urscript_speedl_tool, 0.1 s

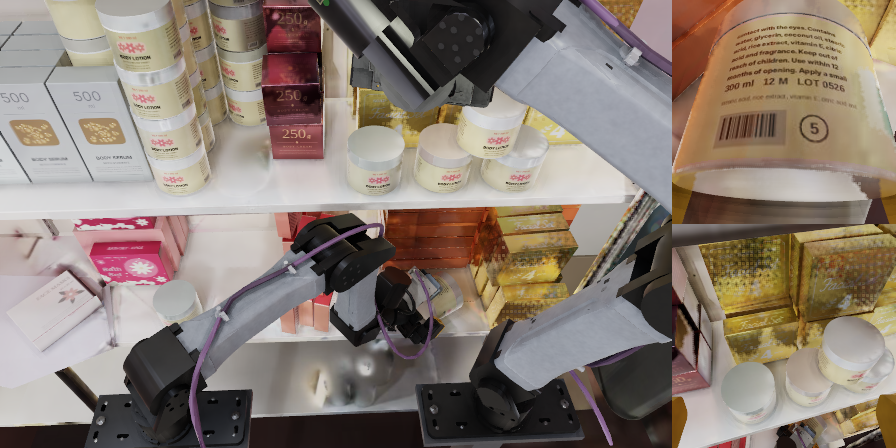R 99 281 495, 20 43 88, 98 -1 -22, 92. L 190 922 584, 69 55 48, 55 5 -84, 92. Camera 567, 0 75 67, 100 0 0

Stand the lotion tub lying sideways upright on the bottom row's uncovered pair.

speedl(in_tool([0.000, 0.000, 0.000, 0.00, 0.00, 0.00]), a=5) # right
rq_move(0) # right
speedl(in_tool([0.021, 0.002, 0.017, 0.00, 0.06, 0.01]), a=5) # left
rq_move(0) # left
